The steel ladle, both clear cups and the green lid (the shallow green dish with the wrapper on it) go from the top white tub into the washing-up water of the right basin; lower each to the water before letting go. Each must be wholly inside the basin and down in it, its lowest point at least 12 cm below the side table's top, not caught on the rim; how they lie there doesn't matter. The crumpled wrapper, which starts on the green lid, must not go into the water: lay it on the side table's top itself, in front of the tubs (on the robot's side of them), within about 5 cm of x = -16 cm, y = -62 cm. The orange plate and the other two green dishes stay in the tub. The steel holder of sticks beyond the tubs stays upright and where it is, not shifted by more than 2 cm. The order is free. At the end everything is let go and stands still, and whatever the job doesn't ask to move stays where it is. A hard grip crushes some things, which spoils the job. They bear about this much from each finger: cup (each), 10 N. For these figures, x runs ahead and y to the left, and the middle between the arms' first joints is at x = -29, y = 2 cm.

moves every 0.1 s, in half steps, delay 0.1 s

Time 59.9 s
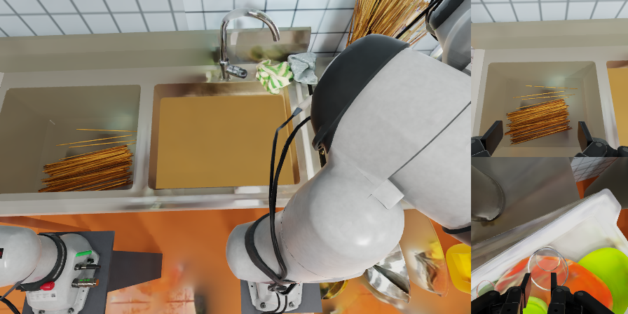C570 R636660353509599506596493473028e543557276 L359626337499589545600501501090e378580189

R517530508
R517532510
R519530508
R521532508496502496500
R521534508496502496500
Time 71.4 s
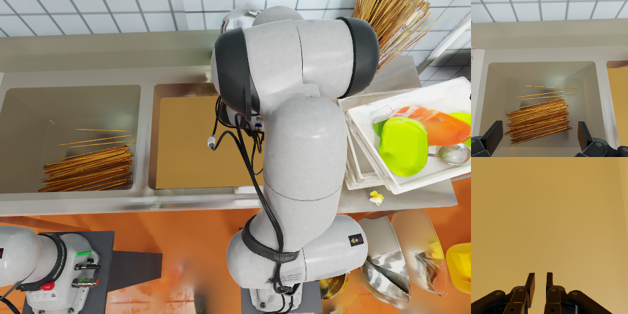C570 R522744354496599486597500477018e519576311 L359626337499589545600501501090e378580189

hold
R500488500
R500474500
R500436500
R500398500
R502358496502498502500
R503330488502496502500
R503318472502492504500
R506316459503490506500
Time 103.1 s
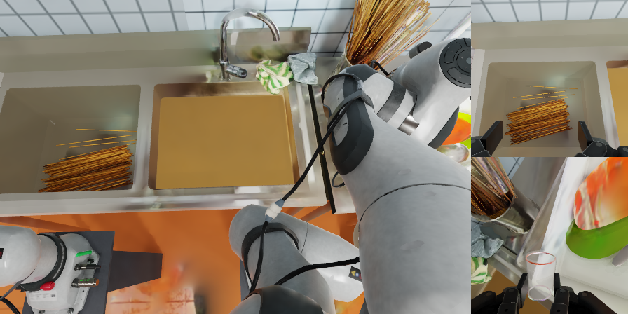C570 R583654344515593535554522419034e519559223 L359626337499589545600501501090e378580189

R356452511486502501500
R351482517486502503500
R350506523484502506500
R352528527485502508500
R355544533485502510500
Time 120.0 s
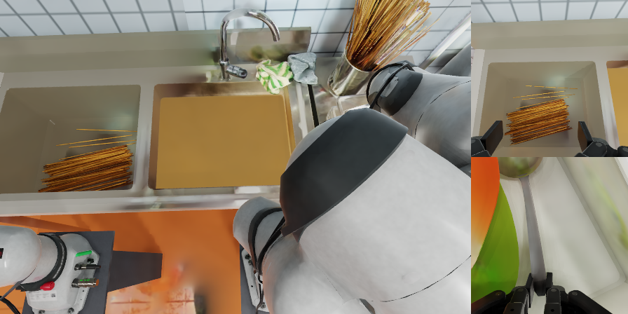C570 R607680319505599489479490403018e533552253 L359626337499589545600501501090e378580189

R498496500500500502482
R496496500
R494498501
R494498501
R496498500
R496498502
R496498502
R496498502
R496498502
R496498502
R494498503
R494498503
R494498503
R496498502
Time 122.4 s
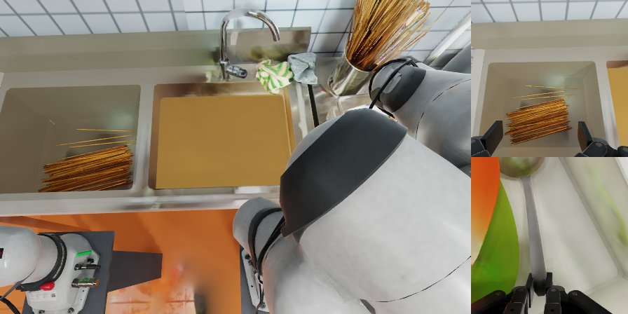C570 R605678320501599489479490403018e532552252 L359626337499589545600501501090e378580189

R451458489503502514490
R453450489503500512490
R465420490503500508490
R475392492
R458378500502496502490
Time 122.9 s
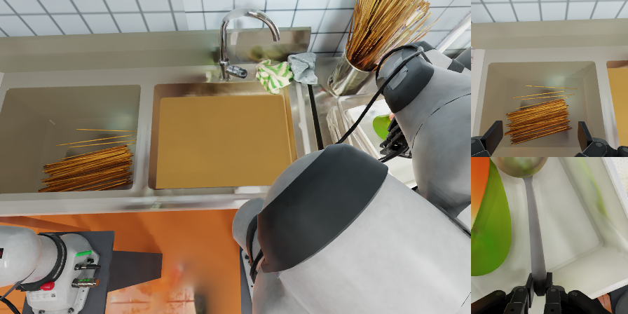C570 R597667318492599490480489403017e527553244 L359626337499589545600501501090e378580189

R437374508502494500490
R399404516500486502490
R373436519500482502490
R360466522498482502490
R354488523498484502490
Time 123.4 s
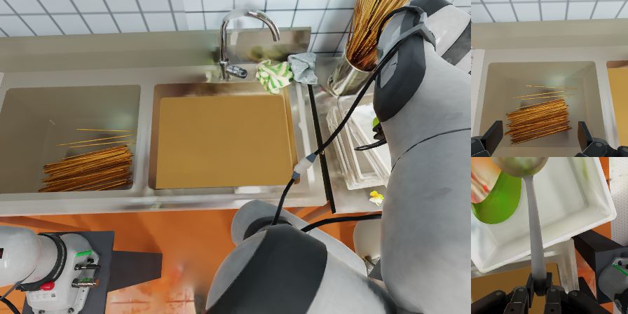C570 R578648321488599492492491401017e519556232 L359626337499589545600501501090e378580189

R354502525496484502490
R354508525496484502490
R356508529496482502490
R359508533498482504490
R361508534498484502490
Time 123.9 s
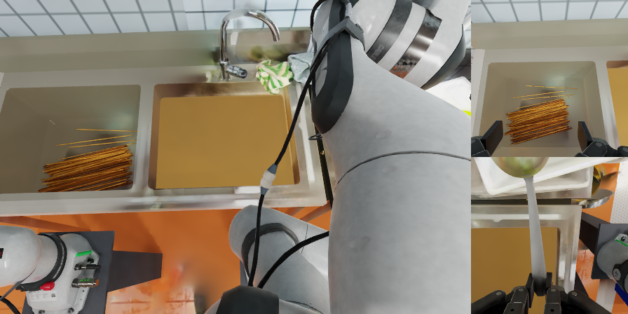C570 R548647328484598489510491401017e518558226 L359626337499589545600501501090e378580189

R363508536498484502490
R363516536496484502490
R363522540496484502490
R370542547496482504490
R375560555496480504490
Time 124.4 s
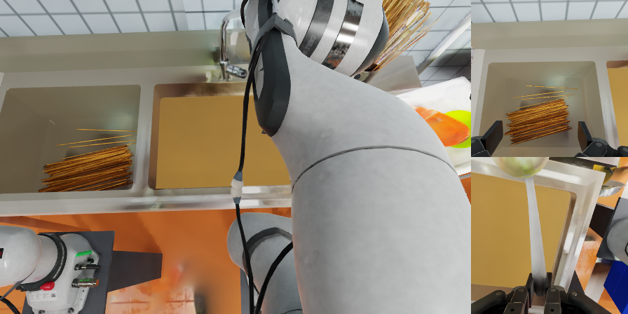C570 R519647333481597487527493404017e520557227 L359626337499589545600501501090e378580189

R389594558495478507490
R399620555495476507490
R422646548493472509490
R442666538493472509490
R465678528493474509490
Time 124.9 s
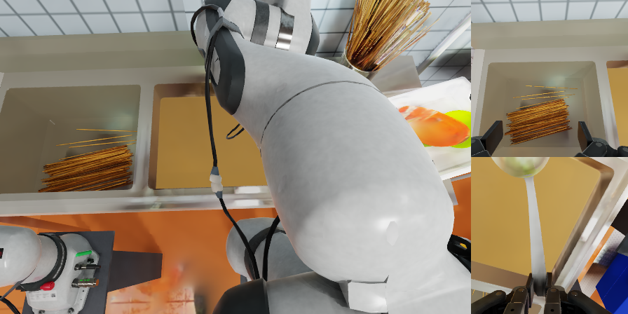C570 R499663340478596484545495411017e523554240 L359626337499589545600501501090e378580189

R480682520495474509490
R491684515495476509490
R497682510497478508490
R499682506497478508490
R498684504497478508490
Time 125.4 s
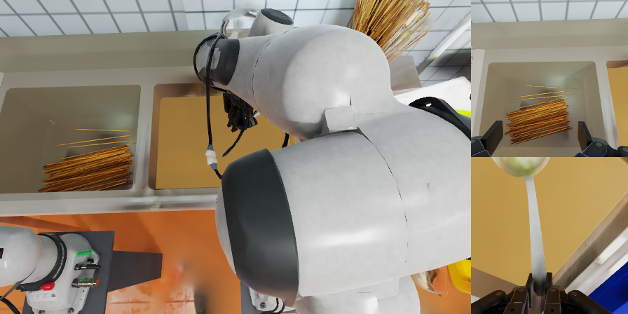C570 R496693342475594479560498420017e524554266 L359626337499589545600501501090e378580189

R500682502497478506490
R498682502497478506490
R497668506496484504490
R493654511496490504490
R491642513496496502490
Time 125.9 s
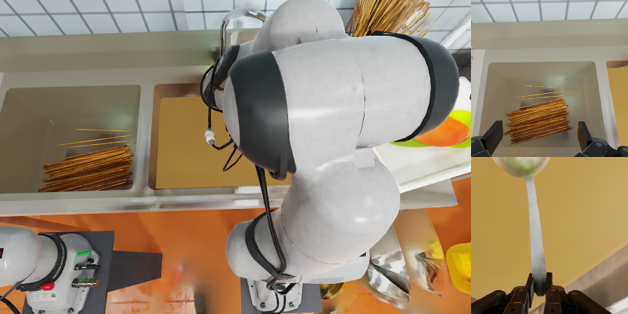C570 R498721341474593475570500429017e524562291 L359626337499589545600501501090e378580189

R491634511
R491614509
R491596507
R490566505
R490544503
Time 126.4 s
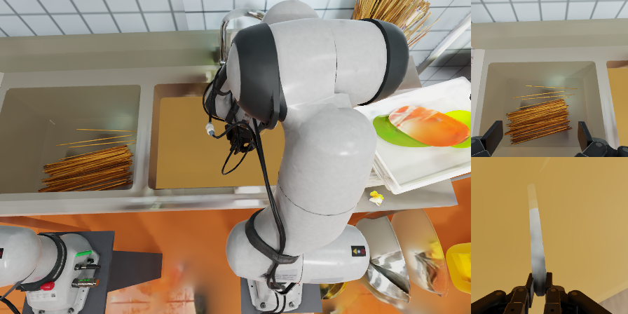C570 R498738342474593473571499430017e525572307 L359626337499589545600501501090e378580189

R492528503
R492520501
R494520499
R494520497
R494520497
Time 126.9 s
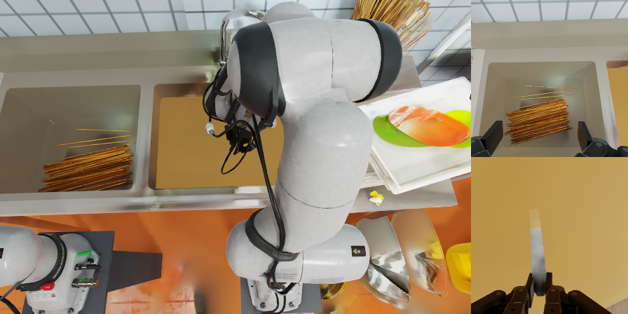C570 R497739342474593474571500429017e525574310 L359626337499589545600501501090e378580189

R496518496
R498512498
R500506502
hold
R500496504
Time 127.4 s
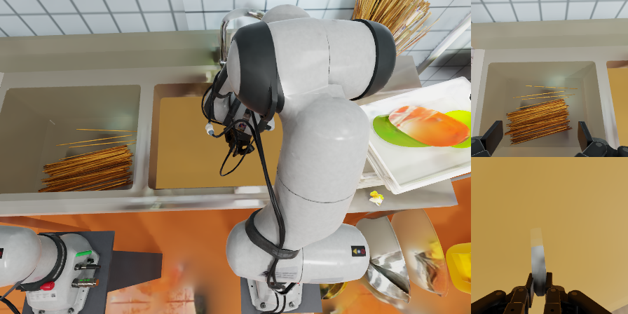C570 R496742342474593473571499429017e525576311 L359626337499589545600501501090e378580189

R502496502
R502496498
R500496498
R500496496
R500496496
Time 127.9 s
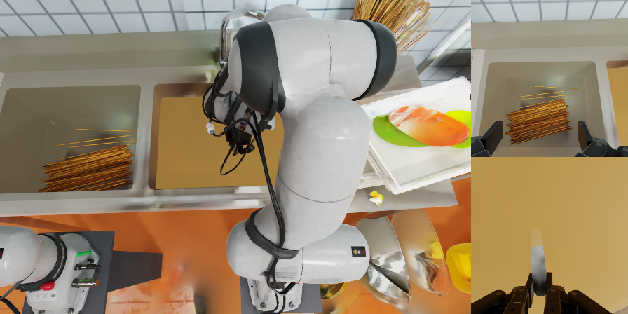C570 R496742342474593474570500429017e525576311 L359626337499589545600501501090e378580189

R500496496
R500496496
R502496496
R502496496
R502496496
R502496496
R502496496
R502496496
R500498498500500500528
R500500500500500500528
R500486500500500500528
R500474500500500500520
R500436500500500500507
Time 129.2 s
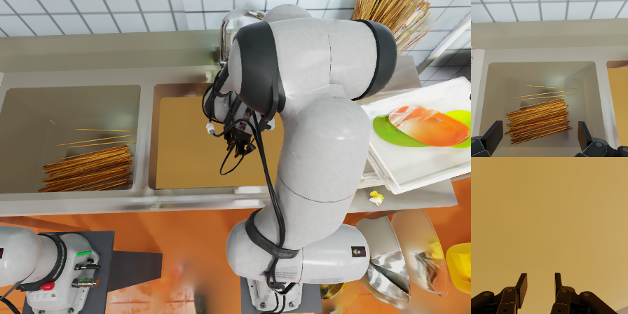C570 R496741342473593474570500429045e525574309 L359626337499589545600501501090e378580189

R502400500
R504362498
R510340495
R513336491501502494500
R517344486501502492500
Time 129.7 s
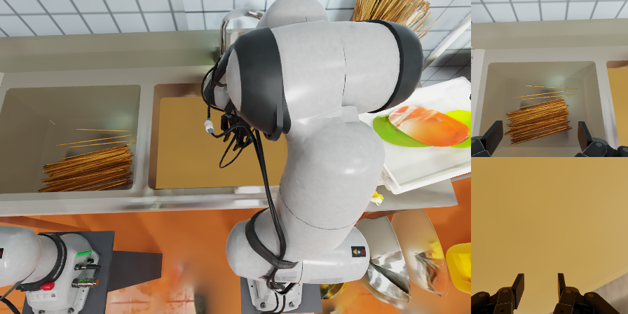C570 R494721344469591473571503429045e525565297 L359626337499589545600501501090e378580189

R520382484501500490500
R523418486501500488500
R523458488499500488500
R521486490499500488500
R519502492497500488500
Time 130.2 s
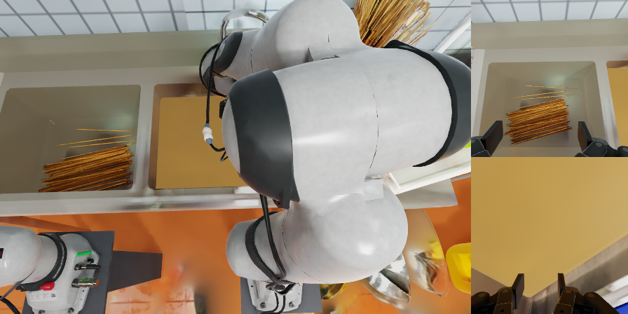C570 R494704343469592475570504429045e524557280 L359626337499589545600501501090e378580189

R519506494497500488500
R518504498497500490500
R518502500499500490500
R512502501499500492500
R506500501499500494500
